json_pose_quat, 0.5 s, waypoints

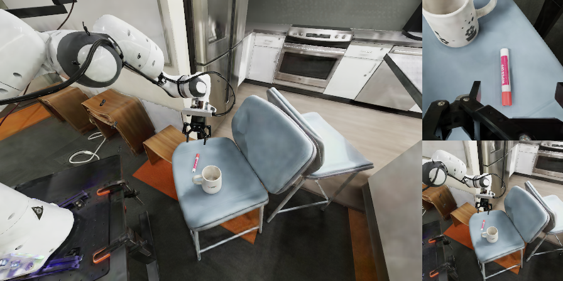R 552 210 117, -37 -48 -80, -81 59 2, 88. Camera 390 -323 695, 30 64 -71, 90 -44 -1
{"arm": {"position": [0.552, 0.210, 0.117], "rotation": [0.286, 0.432, -0.844, 0.135], "gripper": 0.088}}

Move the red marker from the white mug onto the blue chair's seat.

{"arm": {"position": [0.551, 0.210, 0.119], "rotation": [0.287, 0.434, -0.842, 0.143]}}
